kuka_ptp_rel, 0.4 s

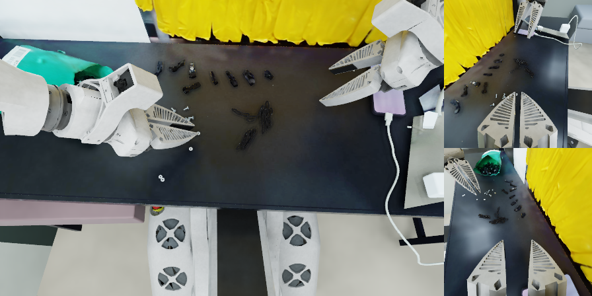R joints -40 -60 -48 -100 20 -47 61, 554 -196 70, 19 46 -87, 92 -38 0, 69. L joints 33 74 71 -120 -49 37 -28, 472 94 45, 22 -58 -79, -94 -34 -1, 11. Camera 236 29 549, 37 0 -93, -3 -100 -1

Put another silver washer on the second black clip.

R: GRIP(69.0)
L: PTP_REL {A1 4.43, A2 0.56, A3 -3.02, A4 -1.12, A5 1.06, A6 -0.32, A7 0.68}
L: GRIP(12.9)
